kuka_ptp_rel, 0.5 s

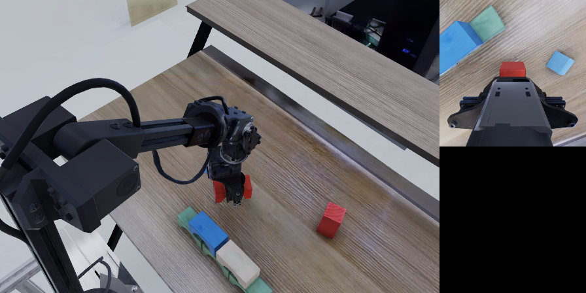R joints 6 9 30 1 52 -138, 280 39 56, 0 0 -100, 58 81 0, 29. Camera 38 -180 589, 43 43 -79, 71 -70 0

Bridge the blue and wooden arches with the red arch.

PTP_REL {A1 -2.69, A2 -8.55, A3 2.72, A4 -0.07, A5 6.12, A6 11.95}
GRIP(0.0)
